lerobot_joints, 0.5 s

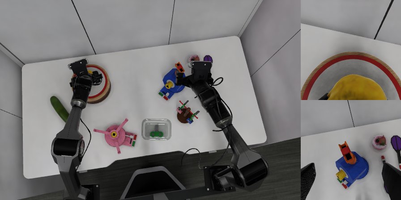R joints 20 89 -79 -13 40 32, 425 -202 293, 71 9 -70, -6 -98 -19, 89. L joints -13 120 -99 16 44 -31, 523 240 132, 49 9 -87, 17 -99 -1, 64. Camera 65 2 1257, 27 -3 -96, -13 -99 0
{"right_j1.pos": 20.1, "right_j2.pos": 88.6, "right_j3.pos": -78.7, "right_j4.pos": -12.9, "right_j5.pos": 40.0, "right_j6.pos": 32.0, "right_grip.pos": 89, "left_j1.pos": -12.6, "left_j2.pos": 119.5, "left_j3.pos": -98.8, "left_j4.pos": 16.0, "left_j5.pos": 44.4, "left_j6.pos": -30.5, "left_grip.pos": 64}

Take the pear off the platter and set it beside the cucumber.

{"right_j1.pos": 20.1, "right_j2.pos": 88.6, "right_j3.pos": -78.7, "right_j4.pos": -12.9, "right_j5.pos": 40.0, "right_j6.pos": 32.0, "right_grip.pos": 90, "left_j1.pos": -12.5, "left_j2.pos": 118.0, "left_j3.pos": -100.8, "left_j4.pos": 14.7, "left_j5.pos": 47.7, "left_j6.pos": -29.5, "left_grip.pos": 56}
